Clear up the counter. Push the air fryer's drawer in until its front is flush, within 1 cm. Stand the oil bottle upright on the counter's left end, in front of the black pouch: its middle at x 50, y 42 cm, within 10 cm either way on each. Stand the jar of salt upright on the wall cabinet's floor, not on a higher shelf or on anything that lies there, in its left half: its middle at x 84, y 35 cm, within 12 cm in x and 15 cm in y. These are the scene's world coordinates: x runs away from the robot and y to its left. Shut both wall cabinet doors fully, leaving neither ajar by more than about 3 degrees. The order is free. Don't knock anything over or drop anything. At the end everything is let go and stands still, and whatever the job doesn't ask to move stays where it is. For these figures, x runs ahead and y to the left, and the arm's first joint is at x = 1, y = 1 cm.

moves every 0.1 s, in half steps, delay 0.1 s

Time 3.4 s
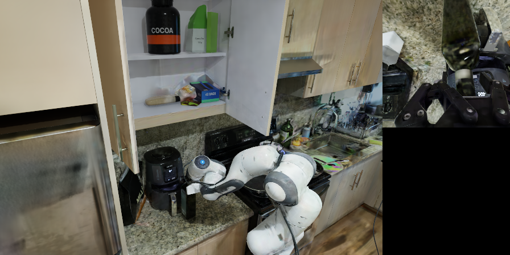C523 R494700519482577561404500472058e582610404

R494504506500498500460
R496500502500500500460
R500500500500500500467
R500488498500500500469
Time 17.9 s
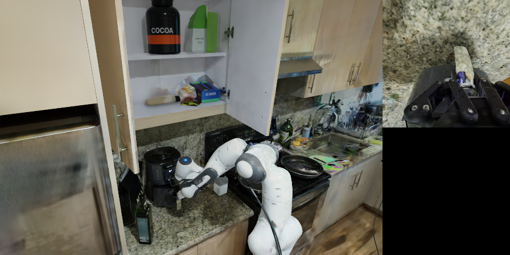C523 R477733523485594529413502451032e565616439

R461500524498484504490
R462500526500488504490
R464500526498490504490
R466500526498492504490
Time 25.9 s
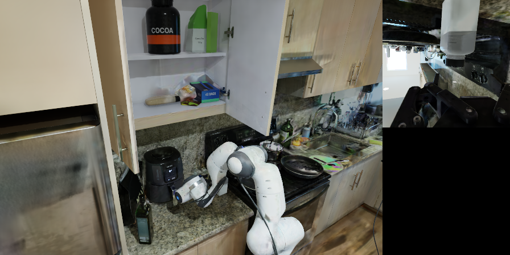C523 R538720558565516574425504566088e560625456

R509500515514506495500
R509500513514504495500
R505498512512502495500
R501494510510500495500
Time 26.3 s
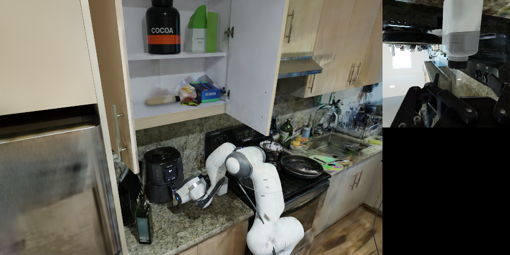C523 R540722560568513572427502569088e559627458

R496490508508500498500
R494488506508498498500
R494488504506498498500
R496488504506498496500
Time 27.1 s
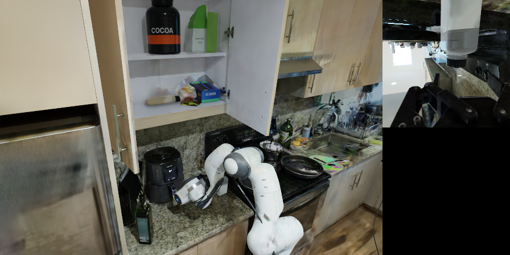C523 R540721561568509573427500569088e558629459

hold
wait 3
R521508519
R543514539
R560522556
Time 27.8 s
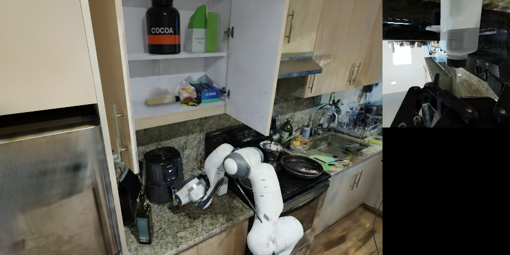C523 R541721562568507573427500568088e558629459

R568528568
R571528574496500504500
R552522557496500504500
R533516540496498506500
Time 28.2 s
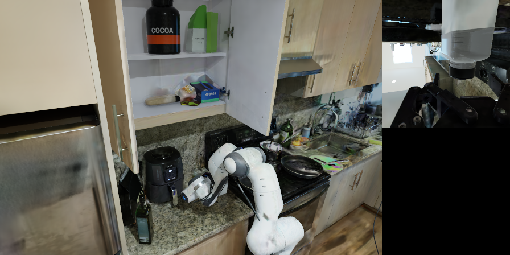C523 R551723571569506572428501569088e560630462

R520514531496498506500
R518512531496498504500
R516512527496498504460
R515512523494498504460
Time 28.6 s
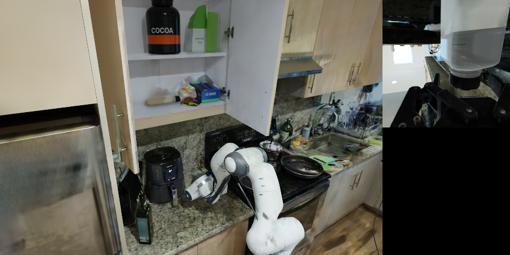C523 R555723575569506572428500569086e561631464

R509512515494498504460
R503510512494498504460
R500510508496498504460
R500510506494498502460
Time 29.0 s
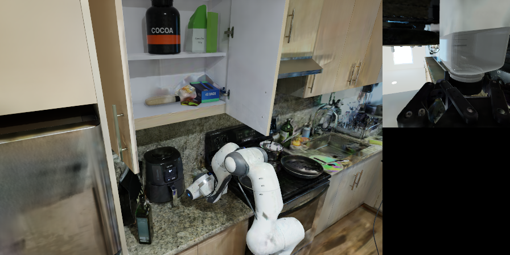C523 R557724577569506572428500569056e562632465

R498460504494496502460
R496412504494496502460
R477370489496488502490
R460330470498484500490
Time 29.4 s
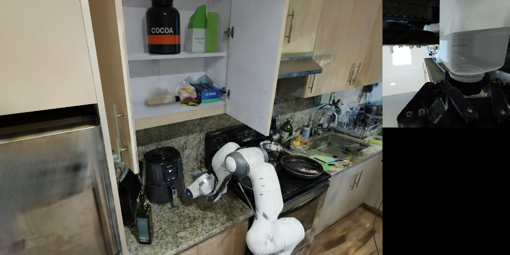C523 R556722578568508573427500568056e563630463

R468354462498486500490
R458356438498482498490
R451362425498476498490
R439356416498470496490
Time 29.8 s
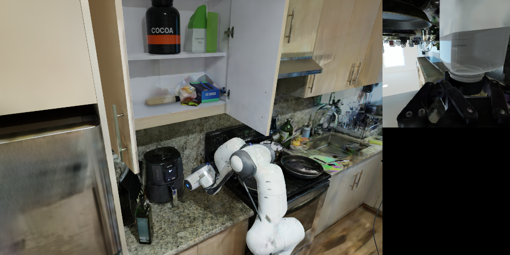C523 R548704577562509578422498562056e566622453

R457382426498478496490
R457374422500476494490
R455370421500474494490
R443358417498470496490
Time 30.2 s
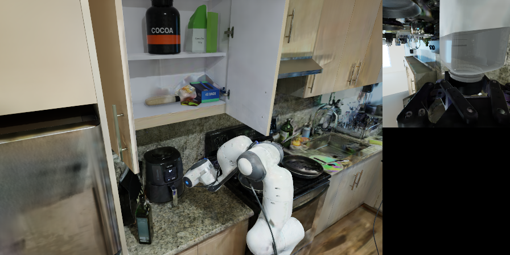C523 R538689570551509585414498551056e569615439

R460382428500478496490
R459374424502478496490
R455370421502474494490
R443362417500470494490
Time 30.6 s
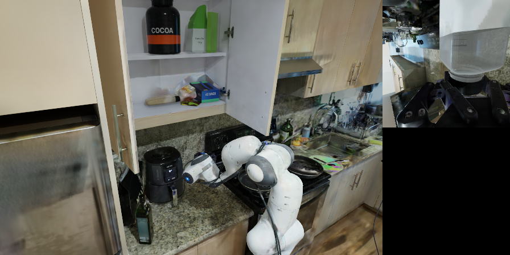C523 R529675563539510591408498540056e574611425

R434348412502468496490
R459378426502478496490
R459378426504476496490
R457380426502474496490
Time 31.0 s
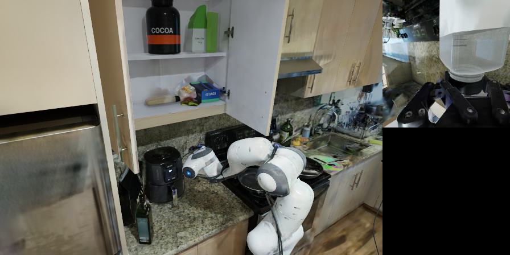C523 R517658554525510596403498526056e579610412

R443370423502470496490
R437354418502468496490
R458380436502476496490
R456376439502476498490
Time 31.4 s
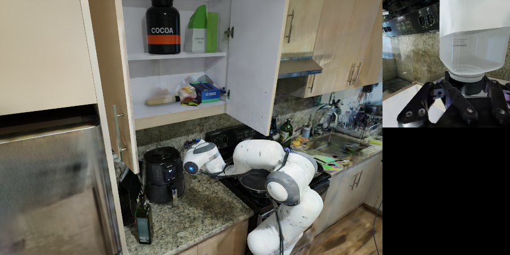C523 R507643546511510599401499511056e584610403

R450374439502474498490
R434362436502470498490
R426346430504466498490
R449378445504474498490
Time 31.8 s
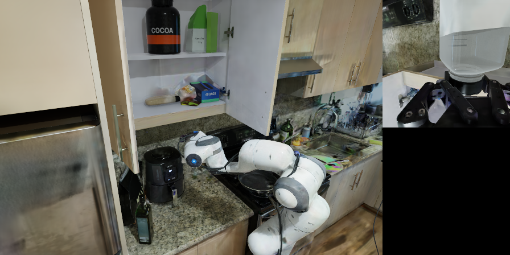C523 R498629538498510599400499498056e588611397

R449378445504474498490
R442376443502474498490
R430362438502468498490
R420346431504466500490
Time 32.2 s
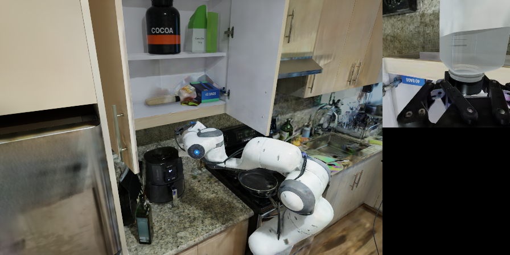C523 R489614530484510598401499484056e591612396

R445378447504474500490
R445378449504474500490
R439376448504472498490
R424360441504468498490
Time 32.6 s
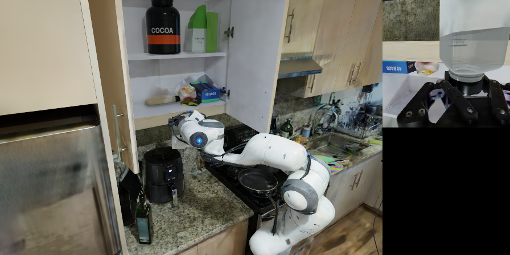C523 R480598522471510595404499471056e593611397

R412346435504466500490
R431380454504474500490
R429380456504472500490
R425378457504470500490
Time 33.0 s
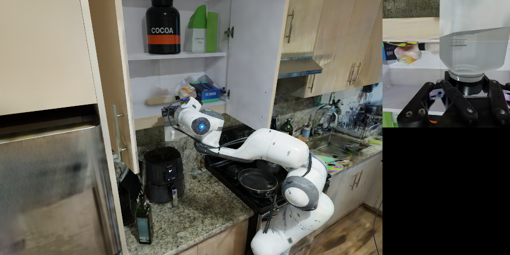C523 R470582513459510590409499458056e593611400

R431384460504472500490
R440394464504478500490
R459422479504486502490
R475446489504490500490
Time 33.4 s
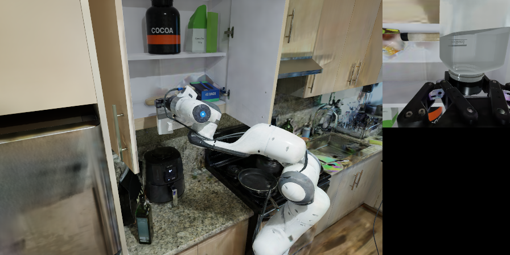C523 R462571508449510585414500448056e591610405

R488462497504494500490
R494468496
R498468494
R497468490
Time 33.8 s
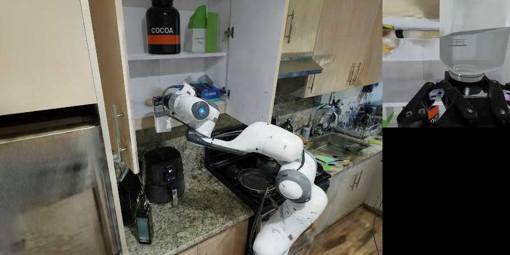C523 R460569508447510584415500447056e589610407

R498470492
R498480494
R498492498
hold
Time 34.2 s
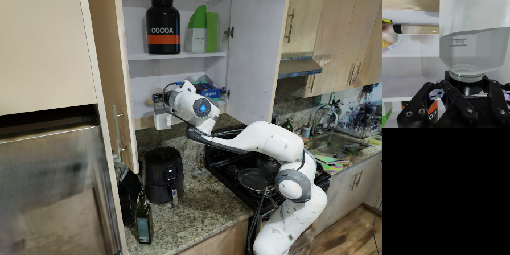C523 R460565506446509584416501446056e589610407

R498504502
hold
hold
hold
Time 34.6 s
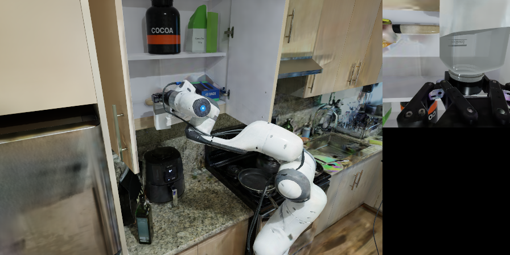C523 R459565507446509584416501446056e589610408

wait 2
R486468531498488500490
R468434564498476500490
R457428589500474500490
R446436602504480502490
